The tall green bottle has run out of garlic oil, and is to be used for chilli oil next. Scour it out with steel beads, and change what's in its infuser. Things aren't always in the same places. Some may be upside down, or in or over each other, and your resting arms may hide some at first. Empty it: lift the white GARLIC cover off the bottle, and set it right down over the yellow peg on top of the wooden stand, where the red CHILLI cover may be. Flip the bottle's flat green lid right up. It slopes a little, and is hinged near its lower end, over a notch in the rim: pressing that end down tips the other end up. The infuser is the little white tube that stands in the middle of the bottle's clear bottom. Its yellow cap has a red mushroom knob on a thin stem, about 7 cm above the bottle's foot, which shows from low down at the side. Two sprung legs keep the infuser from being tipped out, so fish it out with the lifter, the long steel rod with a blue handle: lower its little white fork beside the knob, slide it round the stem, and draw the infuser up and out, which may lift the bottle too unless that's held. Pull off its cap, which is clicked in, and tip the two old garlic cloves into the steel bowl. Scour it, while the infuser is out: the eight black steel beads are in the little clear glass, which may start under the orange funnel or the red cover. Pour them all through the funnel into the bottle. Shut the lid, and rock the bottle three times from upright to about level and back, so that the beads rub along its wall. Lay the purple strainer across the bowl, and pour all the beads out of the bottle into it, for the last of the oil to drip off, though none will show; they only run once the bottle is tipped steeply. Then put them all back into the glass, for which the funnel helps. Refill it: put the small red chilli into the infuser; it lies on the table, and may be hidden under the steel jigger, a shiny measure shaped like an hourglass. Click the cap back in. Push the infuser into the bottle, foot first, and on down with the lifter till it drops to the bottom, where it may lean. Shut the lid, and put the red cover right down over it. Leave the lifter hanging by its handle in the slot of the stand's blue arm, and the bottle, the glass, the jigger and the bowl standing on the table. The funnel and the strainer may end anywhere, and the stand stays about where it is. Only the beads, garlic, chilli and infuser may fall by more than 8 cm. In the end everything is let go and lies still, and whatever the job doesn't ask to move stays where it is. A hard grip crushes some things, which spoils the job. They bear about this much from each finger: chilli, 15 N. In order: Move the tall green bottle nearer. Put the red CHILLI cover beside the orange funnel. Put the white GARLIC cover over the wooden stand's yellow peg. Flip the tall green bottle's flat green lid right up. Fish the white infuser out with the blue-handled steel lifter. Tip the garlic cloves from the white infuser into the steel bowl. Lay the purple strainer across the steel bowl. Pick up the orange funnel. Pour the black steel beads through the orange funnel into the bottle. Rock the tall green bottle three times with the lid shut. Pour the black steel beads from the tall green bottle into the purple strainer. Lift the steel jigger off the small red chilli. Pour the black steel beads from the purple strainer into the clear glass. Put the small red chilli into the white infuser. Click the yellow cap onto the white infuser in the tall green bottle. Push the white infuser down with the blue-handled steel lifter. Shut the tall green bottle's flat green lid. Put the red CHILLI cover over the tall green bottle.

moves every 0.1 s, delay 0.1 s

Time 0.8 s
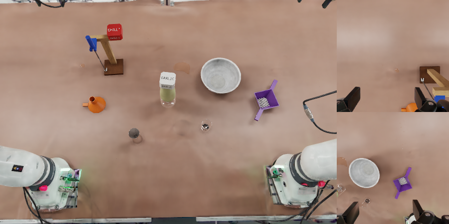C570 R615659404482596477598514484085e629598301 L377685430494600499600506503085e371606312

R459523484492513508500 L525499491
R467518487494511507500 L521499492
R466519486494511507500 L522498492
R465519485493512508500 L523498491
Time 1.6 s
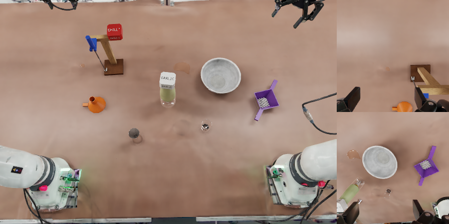C570 R596672397465588467590522463085e628598301 L389686428494600499600506504085e374606312

R460520482492514508500 L526498489501498498500
R468516484494512506500 L523498490
R467516484494512506500 L524498490
R465516483493513507500 L524498490501498498500
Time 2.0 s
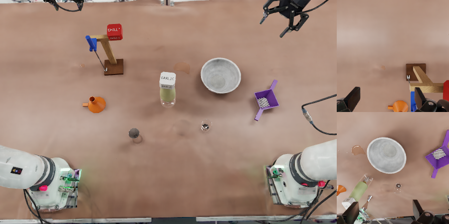C570 R587679393456582465584525452085e628598301 L395687427495600499600505504085e375606311

R460518481492514508500 L526498490501498498500
R468514483494511507500 L522498491501498498500
R468515483494511506500 L523498491501498498500
R466515483493513507500 L524498491501498498500
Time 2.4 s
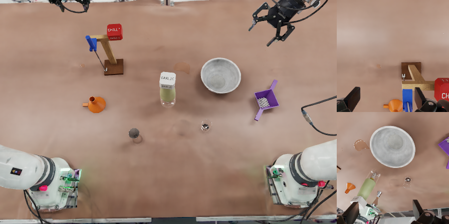C570 R577686389447576463577526442085e627598301 L400687425495600499600505505085e376605311

R461517482492514508500 L527499491502498498500
R469514484494512506500 L523498492502498498500
R469515484494512506500 L524499491501498498500
R466515484493513506500 L524499491501498497500
